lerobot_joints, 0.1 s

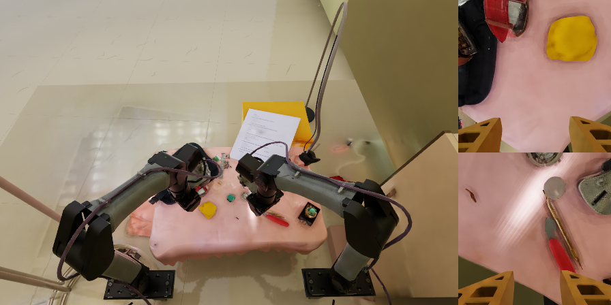R joints 46 100 74 -63 0 10, 218 -83 88, 1 1 -100, 60 -80 0, 29. L joints -31 87 65 -63 0 12, 239 169 106, 7 -4 -100, -68 -73 -2, 45. Camera -114 20 894, 57 1 -82, -1 -100 -1
{"right_j1.pos": 45.9, "right_j2.pos": 99.9, "right_j3.pos": 74.1, "right_j4.pos": -63.4, "right_j5.pos": 0.2, "right_j6.pos": 9.7, "right_grip.pos": 31, "left_j1.pos": -31.1, "left_j2.pos": 87.4, "left_j3.pos": 65.2, "left_j4.pos": -63.0, "left_j5.pos": -0.4, "left_j6.pos": 12.4, "left_grip.pos": 48}

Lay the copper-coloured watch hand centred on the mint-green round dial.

{"right_j1.pos": 50.2, "right_j2.pos": 105.6, "right_j3.pos": 79.6, "right_j4.pos": -64.7, "right_j5.pos": -0.2, "right_j6.pos": 11.0, "right_grip.pos": 30, "left_j1.pos": -27.2, "left_j2.pos": 82.1, "left_j3.pos": 60.3, "left_j4.pos": -65.3, "left_j5.pos": 0.5, "left_j6.pos": 17.9, "left_grip.pos": 49}
